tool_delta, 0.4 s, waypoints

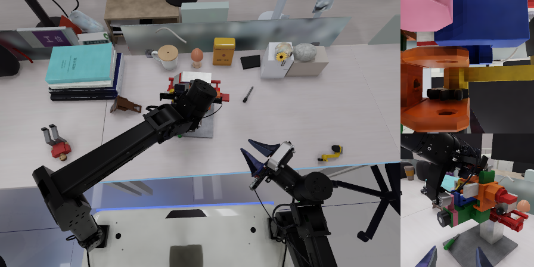R 140 547 192, -74 -1 68, 68 3 74, 34. L -16 529 380, 4 51 86, -100 -5 8, 24. Camera 793, 1 92 39, 100 -1 0

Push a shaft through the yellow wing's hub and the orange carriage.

R500500500500500500501 L495501499499498499501
